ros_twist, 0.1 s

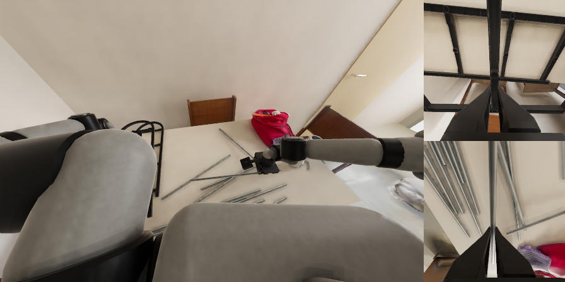R 353 -170 98, 1 -1 -100, 99 14 0, 8. L 439 496 120, 1 0 -100, -95 -32 -1, 12. Base. Camera 68 61 599, 69 0 -72, 2 -100 2

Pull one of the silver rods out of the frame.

right_twist: {linear: {x: 0.000, y: 0.000, z: 0.000}, angular: {x: 0.00, y: 0.00, z: 0.00}}
right_gripper: {position: 0.000}
left_twist: {linear: {x: 0.000, y: 0.000, z: 0.000}, angular: {x: 0.00, y: 0.00, z: 0.00}}
left_gripper: {position: 0.000}
cmd_vel: {linear: {x: 0.018, y: 0.046}, angular: {z: -0.10}}
